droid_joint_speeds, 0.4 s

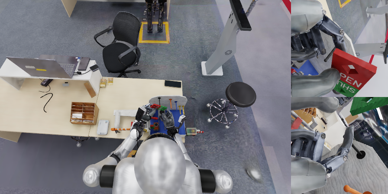R joints -9 11 23 -79 -29 8 -22, 411 -53 311, 10 76 65, 99 -7 -8, 31, tips 46 123 106, 42 162 117, 15 109 55, -1 115 59, -24 114 57. L joints -19 -4 -39 -98 5 21 10, 416 6 368, 25 -96 14, -97 -25 -1, 6, tips 38 -124 80, 42 -131 123, 17 -105 64, 1 -110 63, -23 -110 63. Camera -19 39 1316, 47 3 -88, 4 -100 -1

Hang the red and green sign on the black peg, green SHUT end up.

[-0.09, 0.10, 0.21, -0.14, -0.01, -0.36, 0.10, 0.69, 0.000, 0.000, 0.000, 0.000, 0.000, 0.000, 0.000, 0.000, 0.000, 0.000, 0.000, 0.000, 0.000, 0.000, 0.000, 0.00, 0.00, 0.00, 0.00, 0.00, 0.00, 0.00, 1.00, 0.000, 0.000, 0.000, 0.000, 0.000, 0.000, 0.000, 0.000, 0.000, 0.000, 0.000, 0.000, 0.000, 0.000, 0.000]
